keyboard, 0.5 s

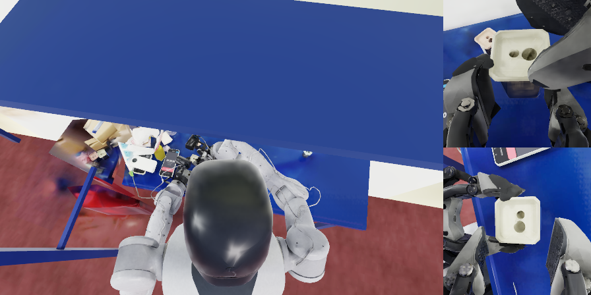R -128 1032 400, -66 74 9, 40 25 88, 56. L -149 1068 394, 37 34 86, 91 4 -41, 43. Camera 1217, -1 91 41, 100 1 0

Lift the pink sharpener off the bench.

R> d65 f4 s6 i2 q7 z10 L> a53 r2 s10 q4 x7
